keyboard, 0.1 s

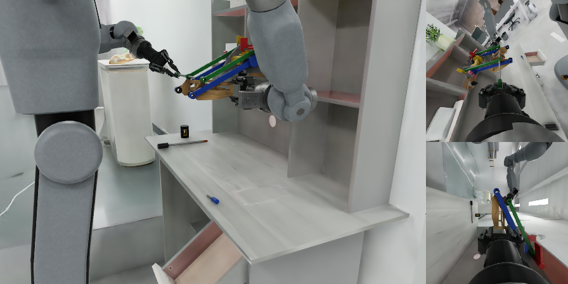R 55 125 994, -40 2 91, 2 -100 3, 41. L -127 96 1195, 74 48 -46, -64 72 -28, 15. Camera 410, 0 28 96, 100 0 0

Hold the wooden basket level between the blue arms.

R> x41 L> d1 s2 x15
